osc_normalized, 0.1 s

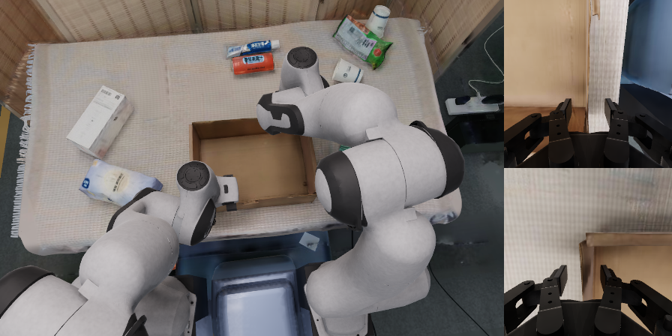R 513 -167 84, 1 0 -100, -100 -3 -1, 42. L 249 94 83, 0 0 -100, -100 -3 0, 42. Camera 9 -17 1184, 30 -2 -95, -9 -100 -1

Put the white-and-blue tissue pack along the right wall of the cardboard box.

[0.000, 0.000, 0.059, 0.000, 0.000, 0.000, 0.02, 0.000, 0.000, 0.053, 0.000, -0.001, -0.014, 0.01]
